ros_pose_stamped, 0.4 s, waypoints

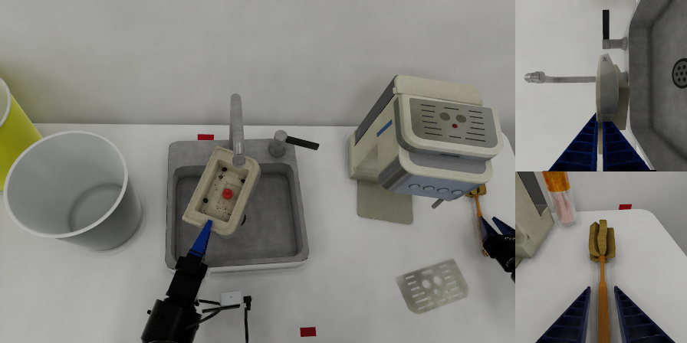R 378 -472 43, 89 -5 -46, -6 -100 1, 33. L 347 221 150, 93 -38 0, 0 0 -100, 8. Camera 158 192 827, 41 -10 -91, -4 -100 9
right_pose: {position: {x: 0.3778, y: -0.4717, z: 0.0433}, orientation: {x: 0.853, y: -0.023, z: 0.520, w: 0.017}}
right_gripper: {position: 0.0330}
left_pose: {position: {x: 0.3472, y: 0.2205, z: 0.1499}, orientation: {x: -0.393, y: 0.588, z: -0.587, w: 0.395}}
left_gripper: {position: 0.0079}

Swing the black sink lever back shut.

right_pose: {position: {x: 0.3747, y: -0.4707, z: 0.0474}, orientation: {x: 0.854, y: -0.024, z: 0.520, w: 0.016}}
right_gripper: {position: 0.0340}
left_pose: {position: {x: 0.3473, y: 0.2203, z: 0.1501}, orientation: {x: -0.393, y: 0.588, z: -0.587, w: 0.395}}
left_gripper: {position: 0.0000}
